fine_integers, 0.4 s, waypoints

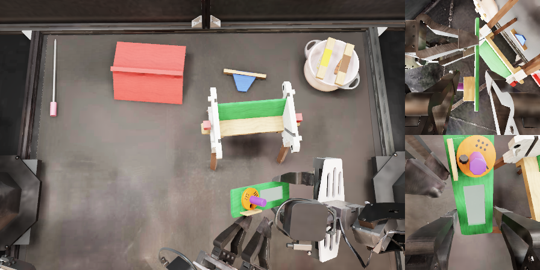R 6 -126 167, 20 60 -77, 97 -4 22, 46. L -37 -83 185, 90 -42 -9, 19 58 -79, 33. Camera 4 -1 705, 20 1 -98, -1 -100 -1
584,-12615,16727,-18881,-19501,-8765,4551,-3663,-8313,18481,-4186,17121,-10087,3273

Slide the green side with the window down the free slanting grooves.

613,-12615,16728,-18886,-19506,-8764,24,-2312,-9184,17415,-4135,17029,-10042,3400
